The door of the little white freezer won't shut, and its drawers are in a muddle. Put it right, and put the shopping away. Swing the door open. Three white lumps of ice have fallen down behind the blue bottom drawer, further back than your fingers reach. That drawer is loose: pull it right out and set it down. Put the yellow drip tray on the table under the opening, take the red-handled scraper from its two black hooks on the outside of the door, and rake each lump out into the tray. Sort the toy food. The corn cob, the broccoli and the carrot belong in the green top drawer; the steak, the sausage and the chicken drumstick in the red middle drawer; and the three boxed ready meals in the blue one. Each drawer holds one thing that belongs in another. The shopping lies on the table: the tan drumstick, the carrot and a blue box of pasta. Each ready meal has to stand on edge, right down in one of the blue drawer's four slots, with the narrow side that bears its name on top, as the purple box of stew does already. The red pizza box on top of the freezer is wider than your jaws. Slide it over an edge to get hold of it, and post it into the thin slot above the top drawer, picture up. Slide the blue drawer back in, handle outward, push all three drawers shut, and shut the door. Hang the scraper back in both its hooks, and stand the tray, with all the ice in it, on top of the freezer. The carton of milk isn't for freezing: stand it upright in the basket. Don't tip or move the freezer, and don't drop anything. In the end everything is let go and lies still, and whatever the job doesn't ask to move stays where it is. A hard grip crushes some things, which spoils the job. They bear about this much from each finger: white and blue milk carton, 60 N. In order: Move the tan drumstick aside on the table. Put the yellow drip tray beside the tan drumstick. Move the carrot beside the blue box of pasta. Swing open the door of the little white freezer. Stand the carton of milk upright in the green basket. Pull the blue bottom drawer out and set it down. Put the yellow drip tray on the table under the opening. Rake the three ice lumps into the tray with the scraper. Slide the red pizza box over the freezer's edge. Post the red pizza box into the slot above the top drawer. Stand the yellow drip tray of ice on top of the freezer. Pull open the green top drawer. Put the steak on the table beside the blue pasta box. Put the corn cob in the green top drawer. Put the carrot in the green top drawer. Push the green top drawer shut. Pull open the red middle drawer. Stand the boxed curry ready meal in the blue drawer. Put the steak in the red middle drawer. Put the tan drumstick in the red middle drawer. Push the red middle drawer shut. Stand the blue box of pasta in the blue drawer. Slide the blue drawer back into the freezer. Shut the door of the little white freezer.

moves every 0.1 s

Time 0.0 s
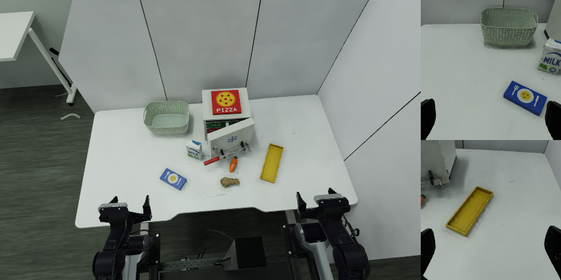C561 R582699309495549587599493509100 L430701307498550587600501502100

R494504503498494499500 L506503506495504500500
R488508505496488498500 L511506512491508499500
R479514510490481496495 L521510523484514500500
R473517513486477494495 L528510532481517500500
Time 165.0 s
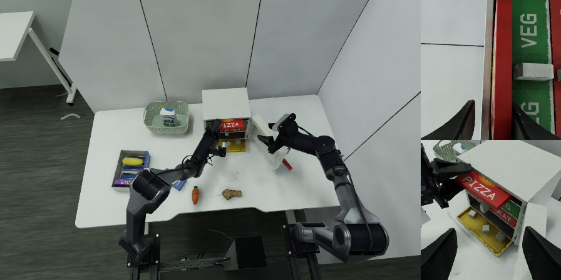C561 R546691365437551558568501574059 L505711387545499589501600500028

L487505476
L487503473
L486502469
L501502476499497500500
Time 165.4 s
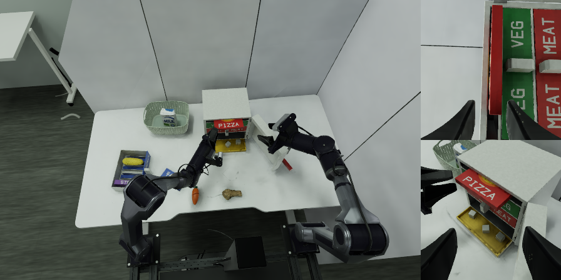C561 R546691365437551558568501574059 L503712377546500589501600499028

L515501488499495501500
L521501497499495501500
L516504501499496502500
L513509502498497503500
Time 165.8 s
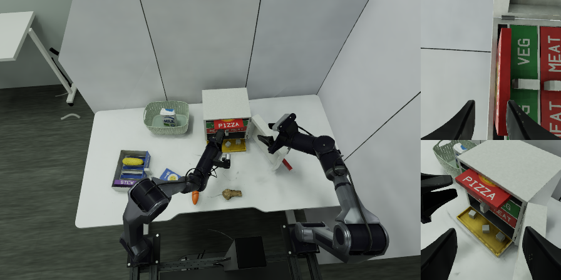C561 R546691365437551558568501574059 L509709375542499591503600500028

L512510502498497504500
L512509502498497503500
L511509502498497503500
L509509502498498503500
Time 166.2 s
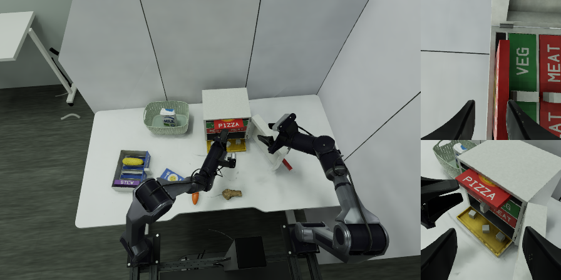C561 R546691365437551558568501574059 L513710375540500592502600500028

L508509502498498503500
L508509501498498503500
L508509501498498503500
L506510501498499503500
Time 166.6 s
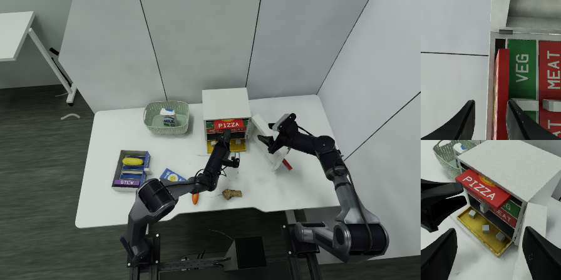C561 R546691365437551558568501574059 L515710376538500592502600499028

L503509501499499503500
L501509501499500503500
L500509501499500503500
L500508501499500503500
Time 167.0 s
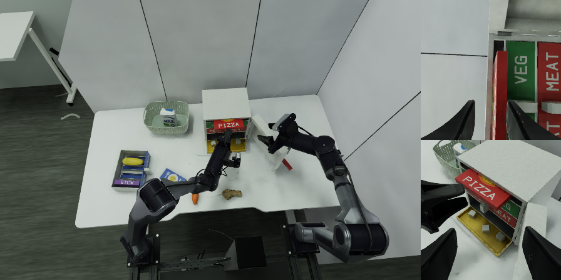C561 R546691365437551558568501574059 L516710376538501592501600499028

L500509501499499503500
L500507501
L500504501499500501472
L500501500500500500472
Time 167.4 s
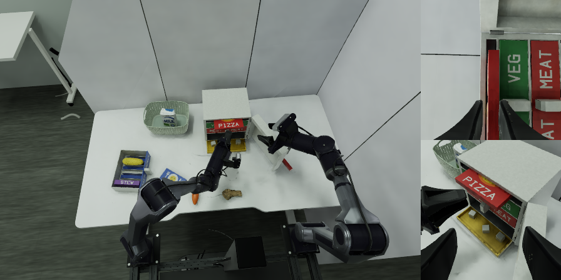C561 R546691365437551558568501574059 L516712376538503593499600498007

L500500500500500500486
hold
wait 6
L499500511
L499499522
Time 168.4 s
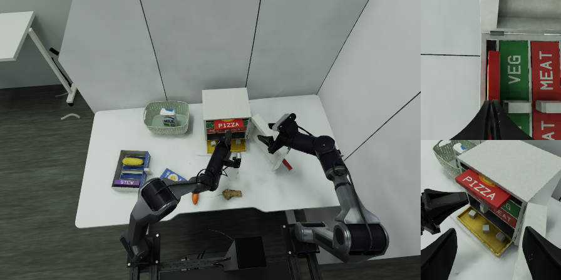C561 R546691365437551558568501574059 L516712377538502593499600498000

L498500528
L497501528
L498502523
L498503516
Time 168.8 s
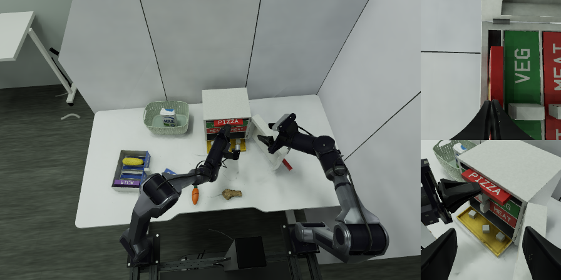C561 R546691365437551558568501574059 L516712385538502593499600498000

L498503513
L498503512
L498502512
L498503512
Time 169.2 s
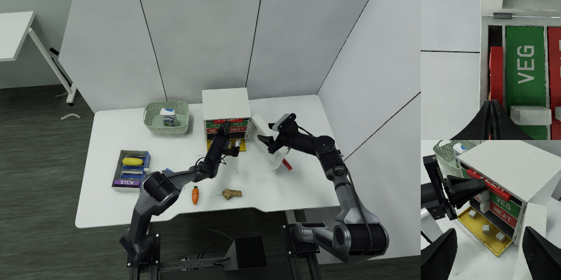C561 R546691365437551558568501574059 L516712389538502593499600498000

L498503511
L497503511
L497503510
L497502508
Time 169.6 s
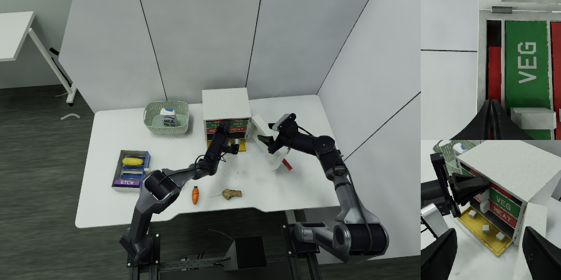C561 R546691365437551558568501574059 L516712391538502592499600498000

L497501505
L498501503
L498501503
L498501503
L498501502
L498501502
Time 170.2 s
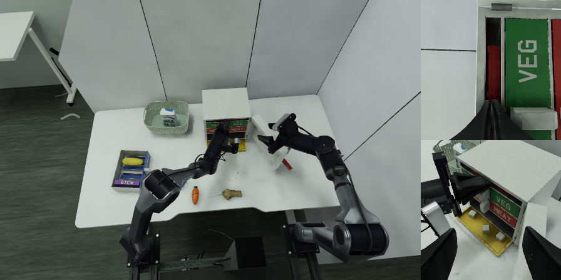C561 R546691365437551558568501574059 L515712392538503592499600497000

L498501501
hold
hold
hold
R505505494497505498496 L493501486498500499500
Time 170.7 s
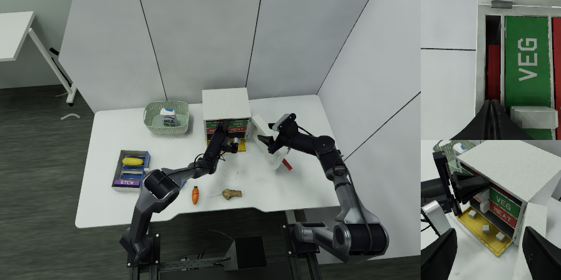C561 R546692364437551558568501574059 L515713392538503592499600497000

R511510489494509496500 L486503472497501498500
R520518482490516493489 L485504472490504491514
R526524478488520491491 L488505477484507483506
R529526477487522490489 L493503484479508478500
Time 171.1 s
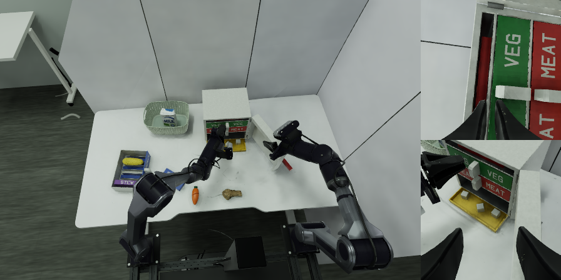C561 R552697358451563560579503561046 L510715385542510590510598484005

R529525477487523490492 L493504489475507477500
R524520482490519492500 L493506491473505478505
R520515487493516494500 L493508490472504478505
R512507494497509496500 L493509490471502479505
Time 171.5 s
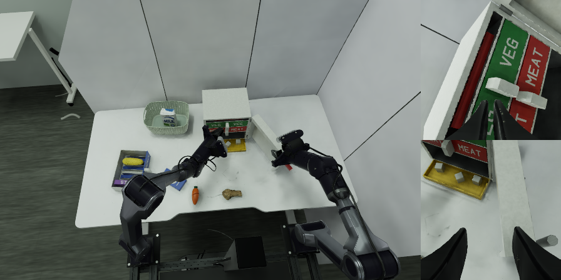C561 R560704351469574560590502544041 L508717383551523583534583457005

R506502499500504498500 L493510490470500480500
R502499501 L492510489469498482500
L492510489469495483500
L491509490469492485500
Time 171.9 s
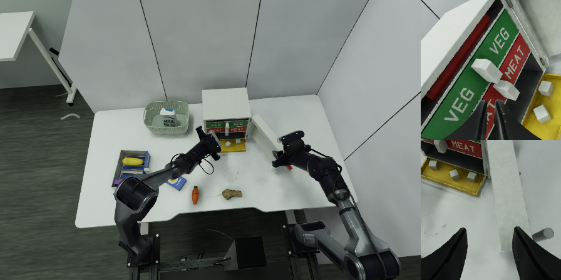C561 R561705351471575560591502541041 L505721380554539575552555434007

L492507491469490486500
L491507491470486487506
L491508490471484489506
L491510490473480491505
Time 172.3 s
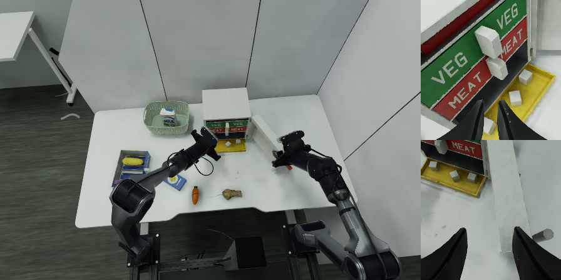C561 R561705351471574560591501542041 L502726377549556567569522431013

L491510491474477492500
L492510491480477495500
L495506493487482496500
L493508495488478496500
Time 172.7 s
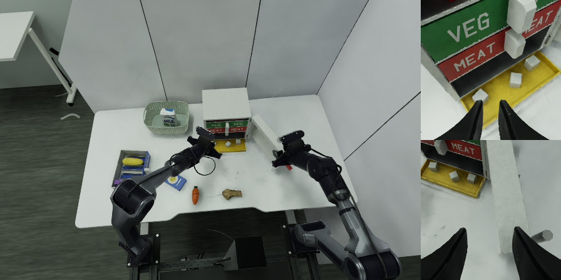C561 R561704351471574561591501542041 L498730375536568564586503449014

L492514495490474498500
L491522493490469499500
L490528492494467500500
L489530492498467501500
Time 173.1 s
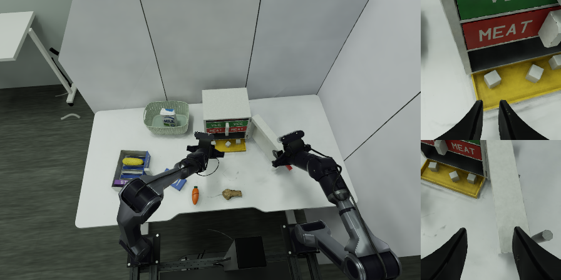C561 R561704351471574561591501542041 L495736373518574565597498476014

L490526494502472501500
L491522495504478501500
L495511497504487501500
L498504498502494501500
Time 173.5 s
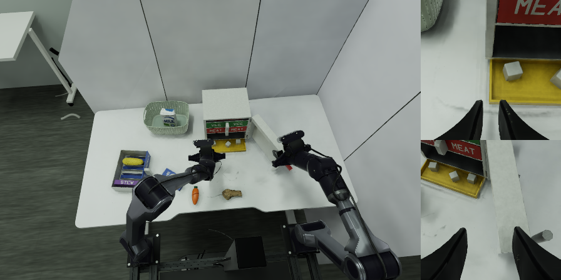C561 R561704351471574561591501542041 L492744372499573569600498504014

L500500498
L501500498
L501500498
L501500498
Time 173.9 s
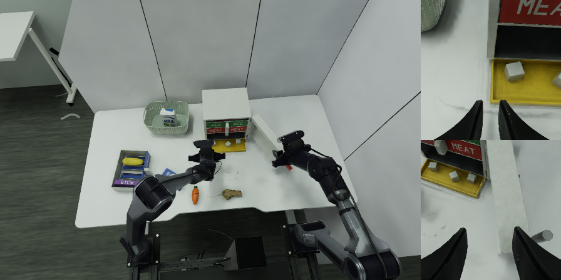C561 R561704351471574561591501542041 L492744371498572569600498505014

L501500498
hold
hold
hold
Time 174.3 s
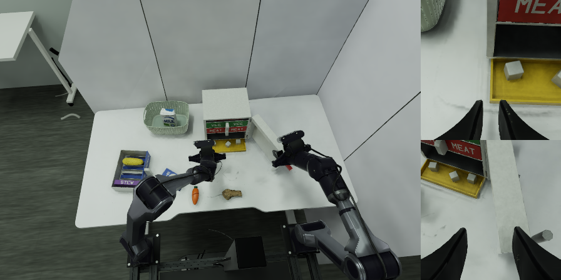C561 R561704351471574561591501542041 L492744371497572569600499505014

hold
L500508509
L501517517
L501524524501501500500
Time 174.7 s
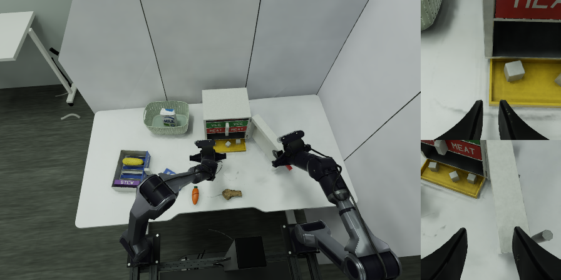C561 R561704351471574561591501542041 L492748374496572569600501505014

L501526528
L501525528
L502522526
L502514517
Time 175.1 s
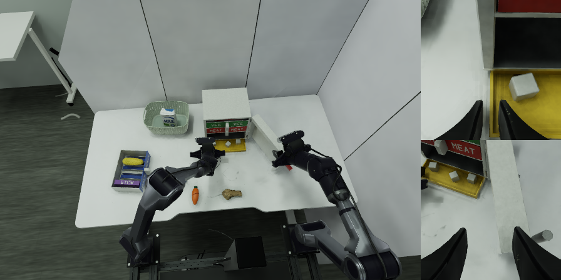C561 R561704351471574561591501542041 L492756382496572570600501504014

L502506509
L501502503
L501501502
L501501501
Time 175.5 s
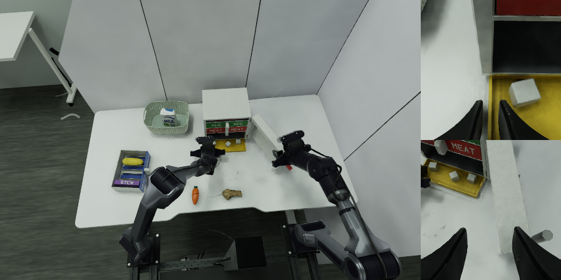C561 R561704351471574561591501542041 L492757383497572570600501504014

L501501502
L500501501499501499486
L500501501500501499486
hold
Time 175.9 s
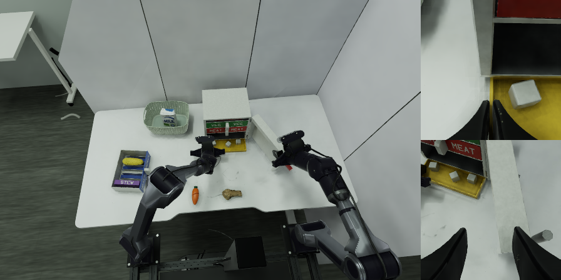C561 R561704351471574561591501542041 L492757384498572570600500503003

hold
hold
hold
L499501498
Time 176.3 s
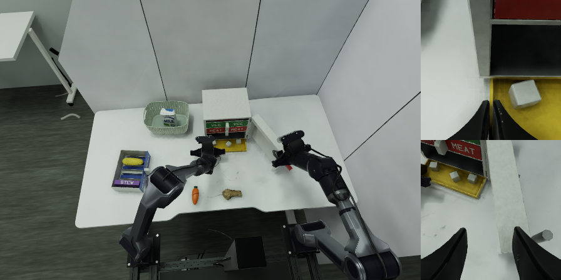C561 R561704351471574561591501542041 L493757384499571570600499503003

hold
hold
hold
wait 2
L500500489
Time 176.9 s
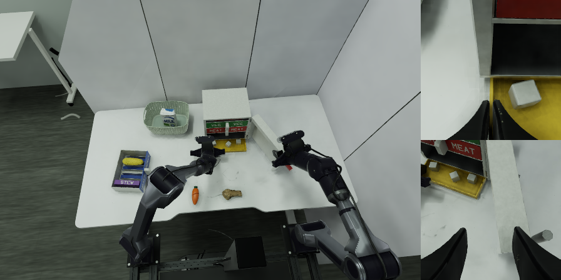C561 R561704351471574561591501542041 L492757383498572570600499503003

L502498480499499501498
L501489470
L502480464
L501462470
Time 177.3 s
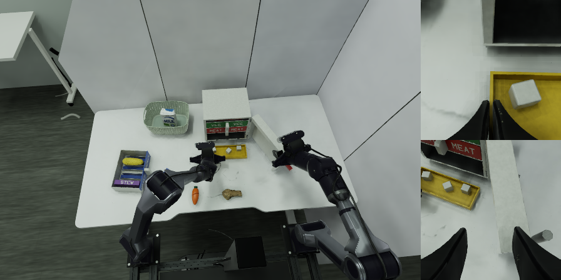C561 R561704351471574561591501542041 L492755373498574568600500503003

L501446480
L500432492
L499427497
L500423501
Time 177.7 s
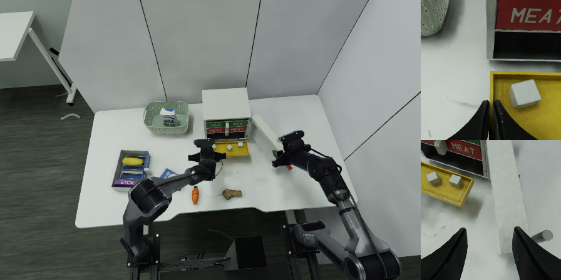C561 R561704351471574561591501542041 L492736369497573568600500504003

L501421501
L501421500
L500422500
L500429510
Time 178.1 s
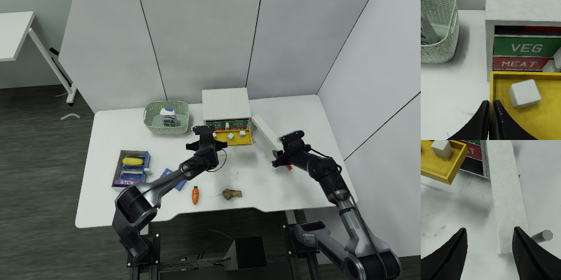C561 R561704351471574561591501542041 L492713370496572569600501505003

L500436519
L499457531
L499477540
L499491537
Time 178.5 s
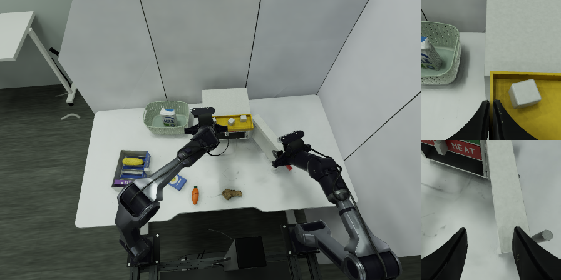C561 R561704351471574561591501542041 L492701380497572569600500504003

L500495538501500500498
L501493541
L501491538
L501493534
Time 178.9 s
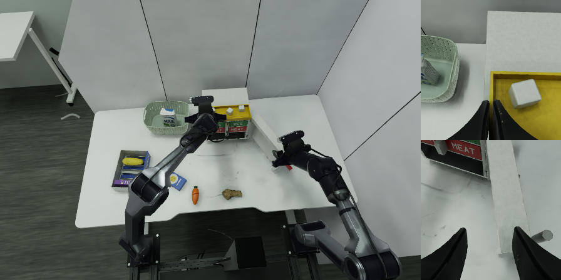C561 R561704351471574561591501542041 L491702393496572569600500505003

L501495529
L501496525
L501495521
L501493514
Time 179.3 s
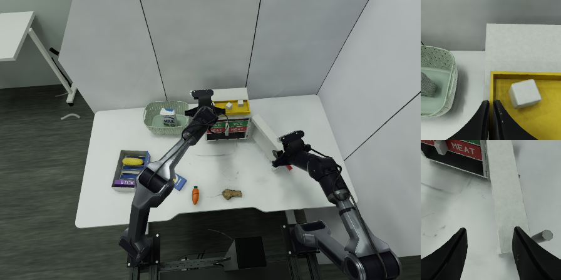C561 R561704351471574561591501542041 L491704400496573568600501505003

L501495509
L501497506
L502499505
L503500505
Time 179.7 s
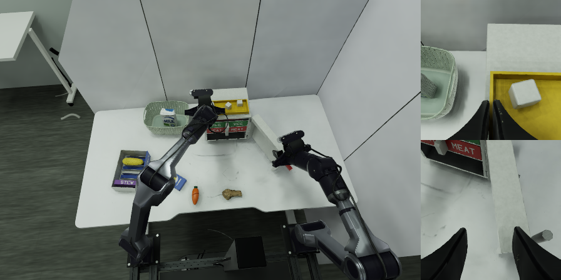C561 R561704351471574561591501542041 L491705401496573568600501505003

L503501506502501499498
L503502506503501499498
L502501505
L501500505
